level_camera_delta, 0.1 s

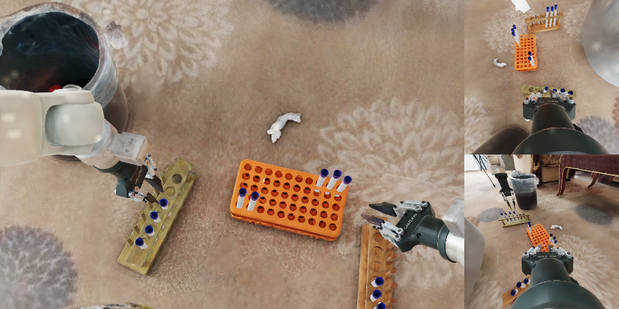R 249 1005 302, -53 71 46, 66 0 76, 24. L -146 1064 352, 33 94 -10, -31 1 -95, 24. Camera 1212, 0 92 38, 100 0 0

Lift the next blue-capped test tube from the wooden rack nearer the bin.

R500500500500500500501 L502503498500500500501
